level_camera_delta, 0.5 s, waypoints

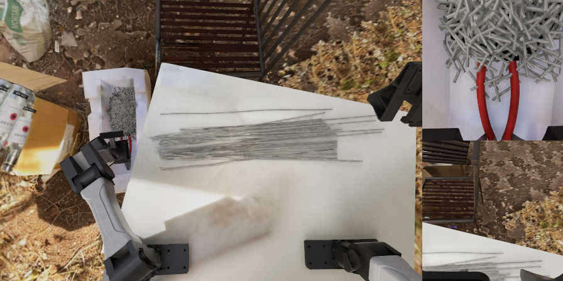R 371 399 167, -2 65 76, 100 -1 4, 73. L -343 1118 141, 4 92 39, 99 -9 11, 30. Camera 642, 6 98 20, 100 -6 0

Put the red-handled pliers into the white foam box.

R500500500 L496495505501500501470
